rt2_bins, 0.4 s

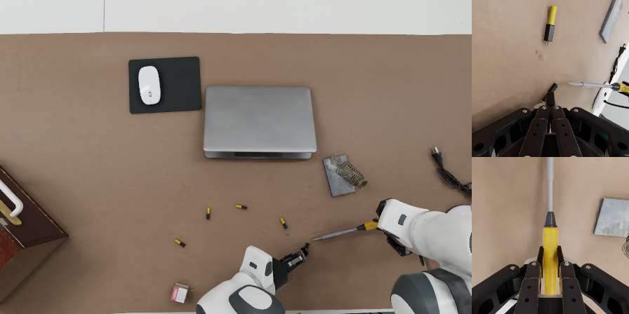R 372 -378 85, 0 -1 -100, 96 29 0, 19. L 291 -193 17, 26 -74 -62, 43 -49 76, 0. Camera 451 4 866, 12 -2 -99, -2 -100 2

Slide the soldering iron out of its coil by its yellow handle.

0 128 128 128 128 128 128 255 128 128 128 128 128 128 255
